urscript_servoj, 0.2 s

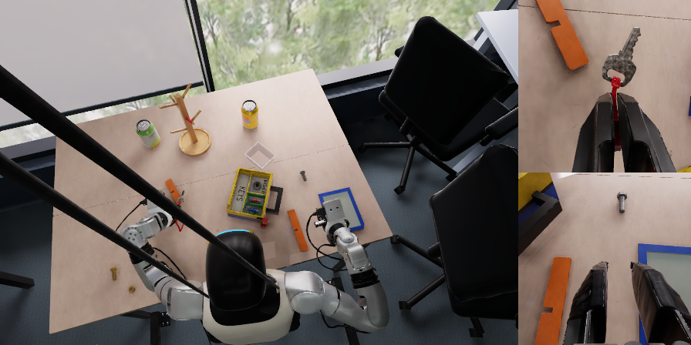R joints 27 -58 -39 -38 70 44 3, 244 -253 100, 82 18 -54, 21 -98 -1, 18. L joints -34 39 29 2 -101 95 50, 315 208 74, 62 -31 -72, -2 -93 37, 4. Camera -87 -39 1041, 46 -3 -89, -11 -99 -2
servoj([0.4697, -1.0093, -0.6748, -0.6586, 1.2254, 0.7622, 0.0557]) # right
rq_move(199) # right
servoj([-0.5967, 0.6840, 0.5011, 0.0386, -1.7646, 1.6503, 0.8732]) # left
rq_move(243) # left

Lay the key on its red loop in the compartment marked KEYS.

rq_move(198) # right
servoj([-0.6807, 0.6697, 0.2426, -0.0723, -1.8837, 1.4987, 0.9014]) # left
rq_move(255) # left
